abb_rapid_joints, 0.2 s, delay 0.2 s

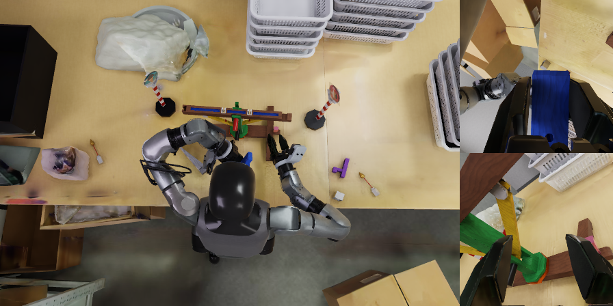R joints -8 -64 38 -42 80 -27 -22, 278 -113 169, 93 34 -15, 17 -74 -65, 47. L joints -102 57 -58 -14 64 -77 16, 162 -10 211, -31 -63 -71, 88 9 -46, 30. Camera -48 9 1340, 21 2 -98, 10 -100 0
T_ROB_R: MoveAbsJ [-8.1,-64.3,38.0,-42.1,79.6,-27.2,-22.1], vmax, fine, tool0;
T_ROB_R: g_MoveTo 47.1;
T_ROB_L: MoveAbsJ [-101.5,57.1,-57.9,-13.9,63.8,-76.5,15.5], vmax, fine, tool0;
T_ROB_L: g_MoveTo 29.8;

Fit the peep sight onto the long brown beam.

T_ROB_R: MoveAbsJ [-0.5,-81.4,32.2,-38.5,93.4,-27.9,16.8], vmax, fine, tool0;
T_ROB_R: g_MoveTo 48.0;
T_ROB_L: MoveAbsJ [-101.2,57.3,-57.7,-14.0,63.7,-76.1,15.5], vmax, fine, tool0;
T_ROB_L: g_MoveTo 0.0;
